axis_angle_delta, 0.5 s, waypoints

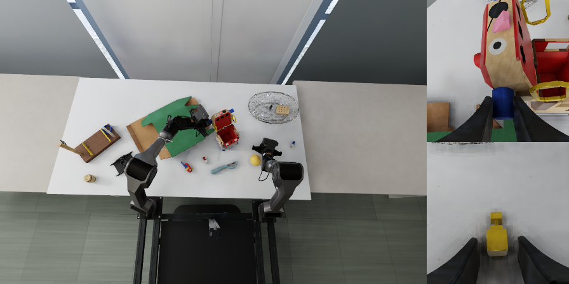R 372 -333 13, 74 -16 -65, -21 -98 1, 36. L 431 15 164, 38 -63 -68, -86 -51 -1, 20. Camera 0 0 1108, 32 -2 -95, 3 -100 3

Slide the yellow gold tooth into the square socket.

right position: 0.5 0.0 0.2; rotation: -0.30 -0.95 0.09 1.3; gripper: 0.9
left position: 0.0 0.0 0.0; gripper: 0.0
